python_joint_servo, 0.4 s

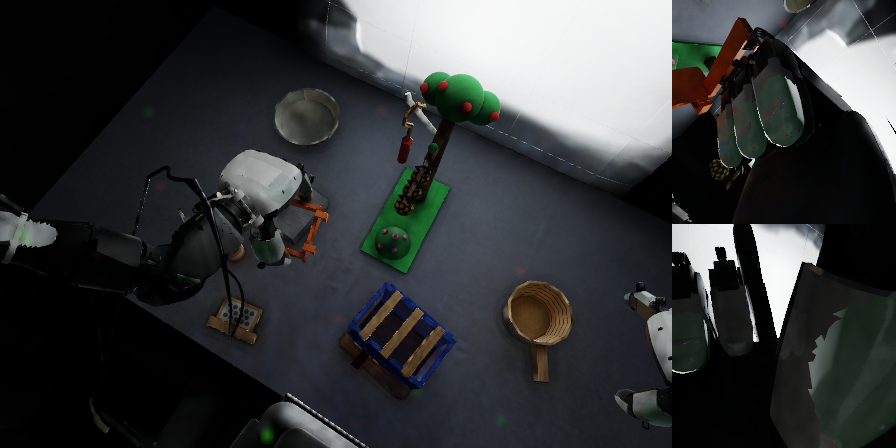R joints -37 -26 46 2 25 -67, 421 -274 185, 10 39 -91, -92 -33 -23, 95, tips 29 132 73, 30 10 82, 22 75 8, 38 73 -4, 53 71 -16. L joints 40 -40 27 -77 -59 110, 359 195 129, 15 -54 -82, 98 21 4, 83, tips 22 -126 81, 23 -19 85, 19 -74 16, 36 -73 4, 52 -73 -8. Camera 186 16 740, 32 19 -93, 51 -86 0
right.servo_j([-0.646, -0.454, 0.801, 0.033, 0.434, -1.166])
right.gripper.move(0.095)
right.move_thumb(0.029, 0.132, 0.073)
right.move_index(0.030, 0.010, 0.082)
right.move_middle(0.022, 0.075, 0.008)
right.move_ring(0.038, 0.073, -0.004)
right.move_little(0.053, 0.071, -0.016)
left.servo_j([0.695, -0.703, 0.468, -1.348, -1.024, 1.912])
left.gripper.move(0.083)
left.move_thumb(0.022, -0.126, 0.081)
left.move_index(0.023, -0.019, 0.085)
left.move_middle(0.019, -0.074, 0.016)
left.move_ring(0.036, -0.073, 0.004)
left.move_little(0.052, -0.073, -0.008)

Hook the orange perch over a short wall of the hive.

right.servo_j([-0.642, -0.454, 0.808, 0.018, 0.434, -1.150])
left.servo_j([0.558, -0.880, 0.443, -1.347, -0.894, 2.172])
left.gripper.move(0.066)
